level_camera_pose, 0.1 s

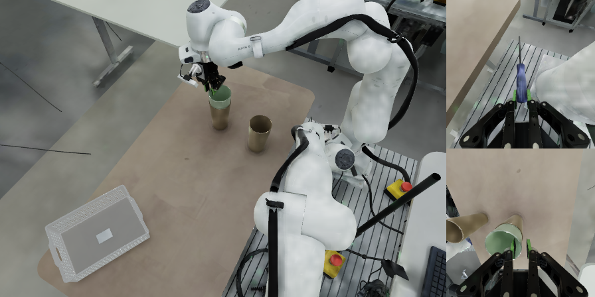R -48 857 769, 6 100 -4, -83 7 55, 26. L 406 1109 648, 3 81 58, 100 -1 -5, 25. Camera 1056, 0 86 51, 100 0 0
R488714442506600496417507555026 L601777412503581558600499495025

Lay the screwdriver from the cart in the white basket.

R488705442506600496417507555025 L601777412503581558600499495000
